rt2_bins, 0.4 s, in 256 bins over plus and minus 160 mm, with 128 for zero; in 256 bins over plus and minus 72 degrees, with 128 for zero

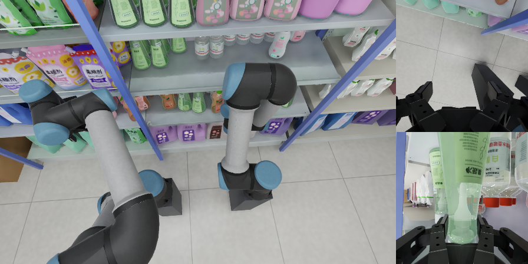R 458 -348 184, 54 -81 -22, 83 56 -2, 41. L 189 490 301, -2 0 -100, 25 -97 -1, 85. Camera -199 38 1029, 45 -1 -89, -7 -100 -2

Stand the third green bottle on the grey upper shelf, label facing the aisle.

0 97 168 134 128 128 140 252 128 128 128 128 128 128 0
